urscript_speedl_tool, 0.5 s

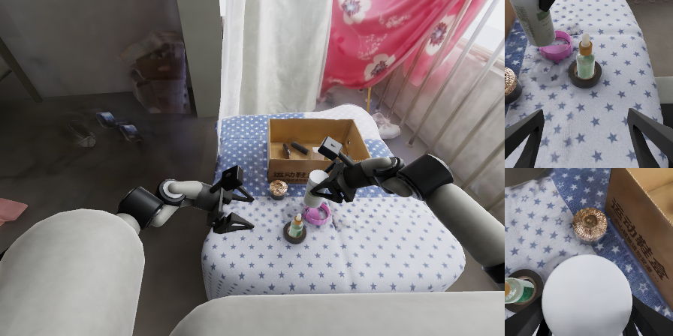R 173 487 418, -62 71 34, 49 1 87, 49. L -5 497 341, 86 50 0, 0 0 -100, 74. Base. Camera 597, 0 71 70, 100 -1 0

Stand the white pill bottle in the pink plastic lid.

speedl(in_tool([-0.029, -0.013, -0.020, 0.29, 0.00, -0.31]), a=5) # right
rq_move(137) # right
speedl(in_tool([0.000, 0.000, 0.000, 0.00, 0.00, 0.00]), a=5) # left
rq_move(42) # left
set_base([0.000, 0.000, 0.000])
